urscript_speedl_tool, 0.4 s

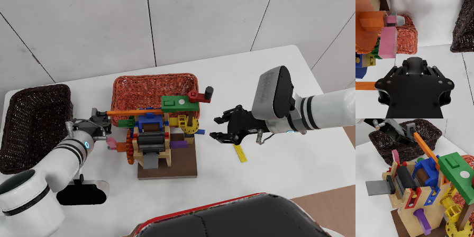R 98 523 239, -64 74 21, 31 0 95, 35. L -206 569 278, -2 70 71, -100 0 -3, 29. Camera 792, 0 89 45, 100 0 0

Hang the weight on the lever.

speedl(in_tool([0.000, 0.000, 0.000, 0.00, 0.00, 0.00]), a=5) # right
rq_move(100) # right
speedl(in_tool([0.000, -0.025, 0.001, 0.00, 0.00, 0.00]), a=5) # left
rq_move(255) # left
